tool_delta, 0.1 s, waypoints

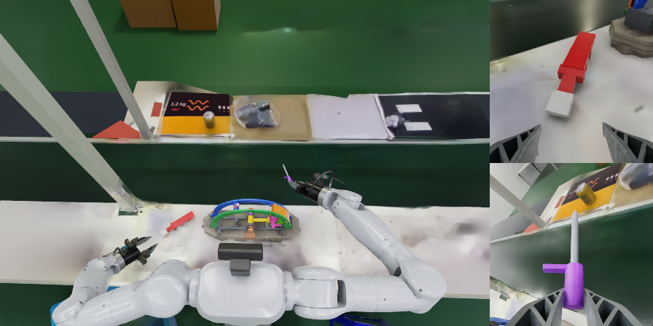R 164 1036 556, -68 42 61, 70 63 34, 13. L -442 1273 386, 60 47 65, 75 -5 -66, 46. Camera 1317, -2 85 53, 100 2 0

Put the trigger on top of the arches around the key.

R500501500499500501487 L500490503491502510501
